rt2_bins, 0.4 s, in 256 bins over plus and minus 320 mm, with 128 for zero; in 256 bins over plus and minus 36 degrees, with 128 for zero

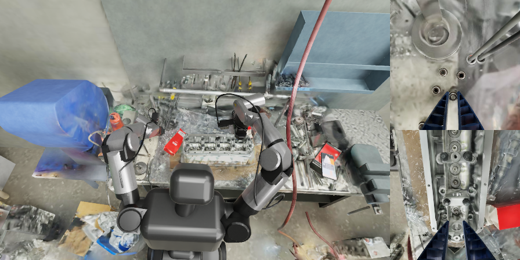R 414 -253 236, 0 0 -100, 100 4 0, 20. L 537 227 21, 41 2 -91, 4 -100 0, 12. Camera -169 -48 1207, 53 2 -85, 5 -100 1

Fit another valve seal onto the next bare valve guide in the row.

0 128 128 128 128 128 128 203 119 115 159 128 127 90 255
